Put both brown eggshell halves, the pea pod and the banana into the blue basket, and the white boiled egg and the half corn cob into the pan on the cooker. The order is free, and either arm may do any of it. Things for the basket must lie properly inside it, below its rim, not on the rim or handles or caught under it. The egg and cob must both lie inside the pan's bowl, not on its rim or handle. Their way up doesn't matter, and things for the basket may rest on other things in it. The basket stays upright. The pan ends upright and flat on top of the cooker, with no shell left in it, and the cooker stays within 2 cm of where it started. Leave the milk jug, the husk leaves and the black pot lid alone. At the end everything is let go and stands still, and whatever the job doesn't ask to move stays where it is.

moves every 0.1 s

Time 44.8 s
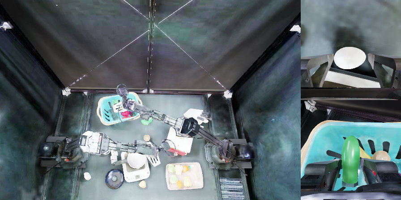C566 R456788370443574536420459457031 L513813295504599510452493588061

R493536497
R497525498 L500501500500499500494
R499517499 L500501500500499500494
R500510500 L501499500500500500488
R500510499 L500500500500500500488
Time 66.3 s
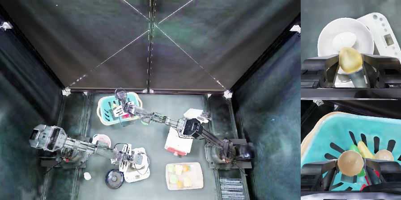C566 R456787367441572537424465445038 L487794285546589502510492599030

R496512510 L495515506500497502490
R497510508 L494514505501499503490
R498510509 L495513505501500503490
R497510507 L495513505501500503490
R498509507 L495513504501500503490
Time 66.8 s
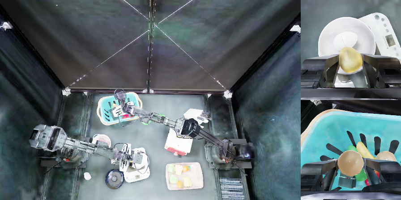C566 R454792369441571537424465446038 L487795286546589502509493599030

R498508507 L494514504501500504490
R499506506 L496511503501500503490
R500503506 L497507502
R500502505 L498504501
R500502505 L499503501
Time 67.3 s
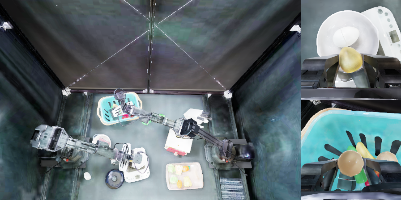C566 R453793369440571537424465446038 L486798286544590503509492599030

R501502504
R501502504
R501502503
R501501503
R501499502
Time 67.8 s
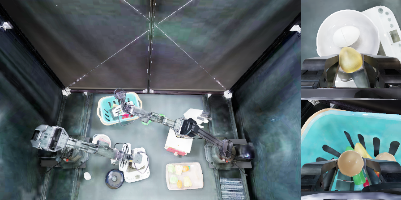C566 R454793370441571538423465446038 L486798287544590503509492599030

hold
hold
hold
hold
hold
R500501499499500499515 L500500500500500501514
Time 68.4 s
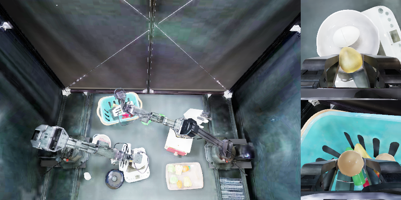C566 R454793370441571538424465446039 L486798287544590503509492599031

R500501499499500499515 L500499500500500500514
R500500500500500500511 L500500500500500500510
R499500500 L501499499
L501499499
hold
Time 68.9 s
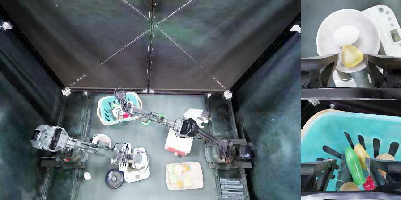C566 R454793370441571538424465446051 L485798287543590503509492599043

hold
R504486499 L495487496500501500519
R507472498 L490475492500502500519
R513452496500500501510 L485459484500506499511
R517436495500500502510 L483448477499510498500
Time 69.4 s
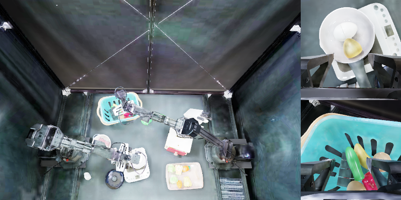C566 R456786369442572537423466446058 L481791285542591503512492599061

R522444495501501502506 L482450474499511498500
R526458496 L483455475499510498500
R525471496 L485462477499509498500
R530474495 L485467478500508498500
R535475494500501501500 L485468478500507498500
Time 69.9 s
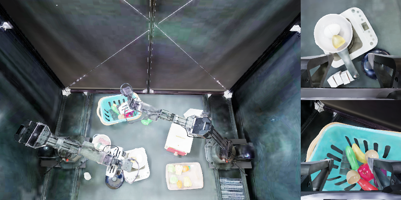C566 R467772366442572538423466446061 L473775276542591497524492597061

R529479493 L487475481500505498500
R531482494500502501500 L494484488499503498500
R535485491 L499491495
R536485491 L501493497
R537484490 L501494497
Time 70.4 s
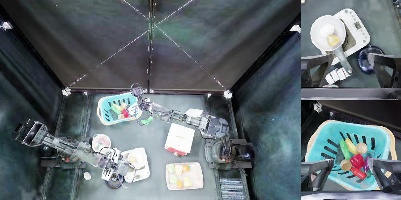C566 R481766363442572538422465447061 L470772272542590496527492596061

R536488491500502501500 L502493497
R532490491 L502494497
R526493493 L501495498
R522496495 L501496498
R518497496 L501498499
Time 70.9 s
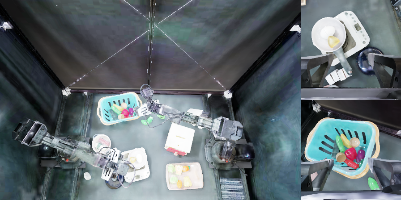C566 R493761359442571539422465449061 L471770272544590495527492596061

R514497497
R512498497
R510499497
R510499498
R510500498
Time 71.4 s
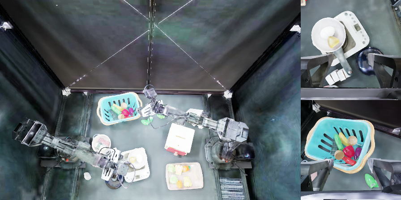C566 R497760358442571540422464449061 L471770272544590495527492596061

R509501498
R507501499
R504502499
R502503500
R501503500
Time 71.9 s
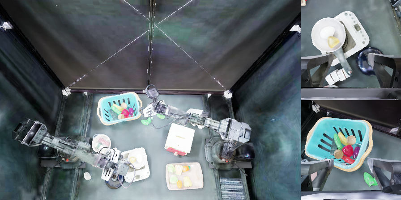C566 R499759357442571540422464449061 L471770272544590495527492596061

R501503499
R501503500
R501502500
hold
hold
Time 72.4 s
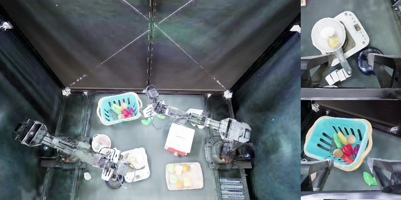C566 R500760357442571539422465449061 L471770272544590495527492596061

hold
hold
hold
hold
hold
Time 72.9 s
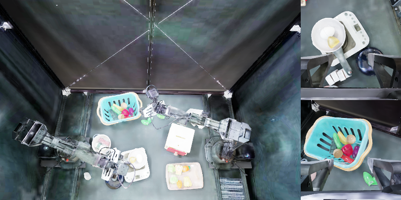C566 R500760357442571539422465449061 L471770272544590495527492596061

hold
hold
hold
hold
hold
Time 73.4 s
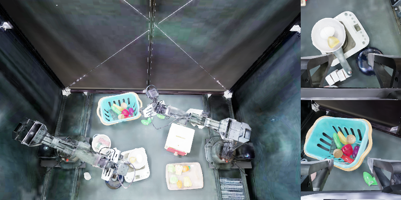C566 R500760357442571539422465449061 L471770272544590495527492596061

done
